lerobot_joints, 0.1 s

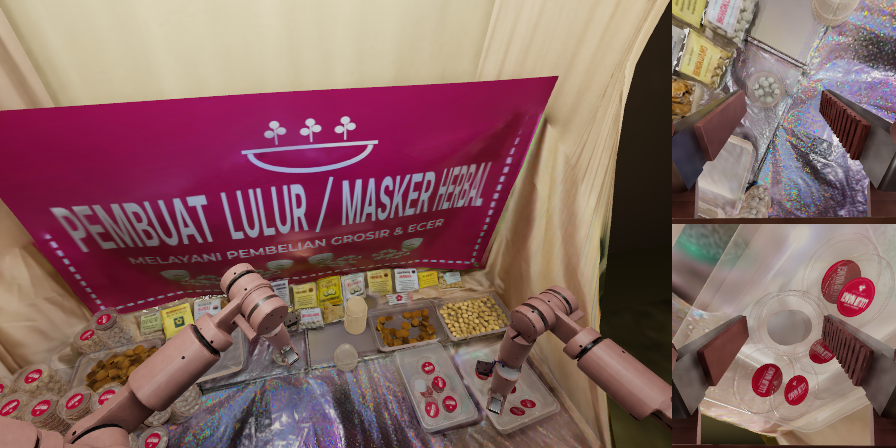R joints -77 71 75 -86 21 91 -36, 401 -384 17, 4 -15 -99, 88 -46 10, 64. L joints -107 -123 120 -83 18 95 7, 459 122 130, 22 -10 -97, -80 -59 -12, 64. Torso joints 216. Base. Camera 57 1 833, 77 0 -63, 1 -100 0
{"right_j1.pos": -77.5, "right_j2.pos": 71.4, "right_j3.pos": 75.2, "right_j4.pos": -85.5, "right_j5.pos": 20.5, "right_j6.pos": 91.0, "right_j7.pos": -35.5, "right_grip.pos": 79, "left_j1.pos": -107.5, "left_j2.pos": -122.7, "left_j3.pos": 120.1, "left_j4.pos": -83.1, "left_j5.pos": 18.2, "left_j6.pos": 95.3, "left_j7.pos": 7.3, "left_grip.pos": 79, "t1.pos": 216.0, "forward.pos": 0.0, "left.pos": 0.0, "turn_left.pos": 0.0}

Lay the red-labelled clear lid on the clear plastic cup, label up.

{"right_j1.pos": -77.5, "right_j2.pos": 71.3, "right_j3.pos": 75.2, "right_j4.pos": -85.6, "right_j5.pos": 20.4, "right_j6.pos": 90.9, "right_j7.pos": -35.6, "right_grip.pos": 72, "left_j1.pos": -107.4, "left_j2.pos": -122.7, "left_j3.pos": 120.1, "left_j4.pos": -83.1, "left_j5.pos": 18.2, "left_j6.pos": 95.3, "left_j7.pos": 7.3, "left_grip.pos": 91, "t1.pos": 216.0, "forward.pos": 0.0, "left.pos": 0.0, "turn_left.pos": 0.0}
